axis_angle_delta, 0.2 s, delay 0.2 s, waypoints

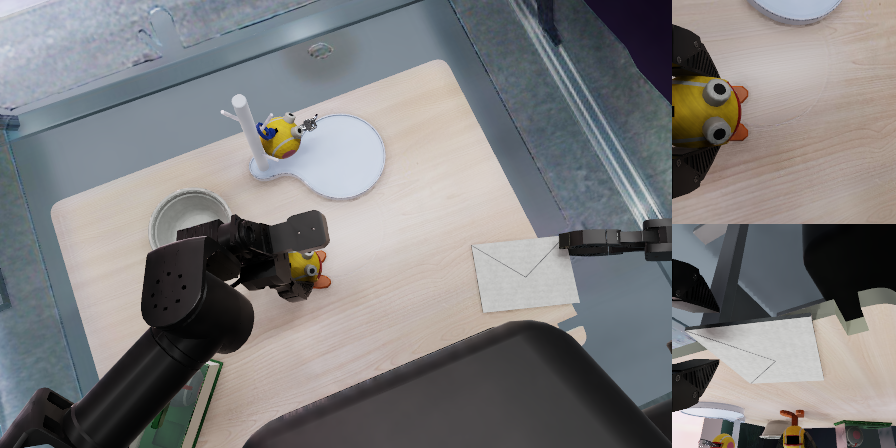R 166 -448 10, 39 78 -50, 23 44 87, 46. L 299 7 61, -5 -31 -95, -98 21 -2, 56. Camera 146 8 904, 23 -10 -97, -38 -92 0

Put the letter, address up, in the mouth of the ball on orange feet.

right position: 0.6 0.8 -0.5; rotation: -0.07 -0.83 -0.56 0.2; gripper: 4.1
left position: -0.3 0.2 -0.3; rotation: 0.32 0.92 -0.23 0.6; gripper: 4.0
